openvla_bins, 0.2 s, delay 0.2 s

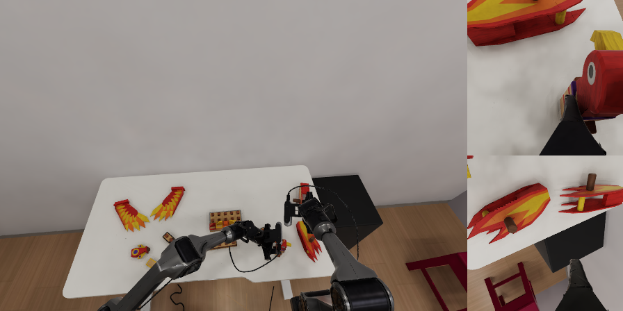R 292 223 860, 30 27 92, 8 -96 25, 39. L 190 392 954, 68 53 51, -10 76 -65, 43. Camera 1073, -1 -63 -77

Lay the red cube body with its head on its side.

111 127 119 133 118 107 101 115 120 121 128 126 127 111
